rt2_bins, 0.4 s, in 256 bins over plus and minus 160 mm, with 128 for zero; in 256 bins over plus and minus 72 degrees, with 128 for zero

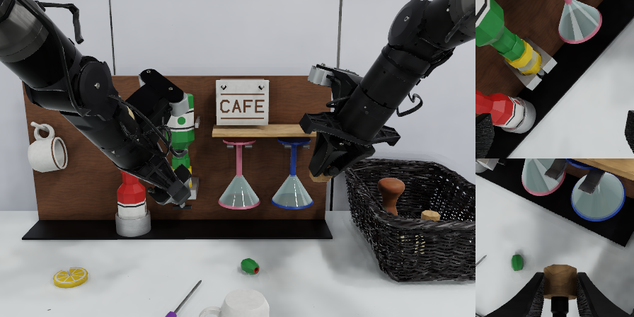R 478 -108 149, 35 41 -84, 46 -86 -23, 25. L 464 127 145, 70 -28 -66, -63 -67 -39, 99. Camera -185 29 355, 96 -2 -28, -2 -100 0

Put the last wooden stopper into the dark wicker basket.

0 121 84 133 115 134 107 219 95 106 133 151 131 106 0
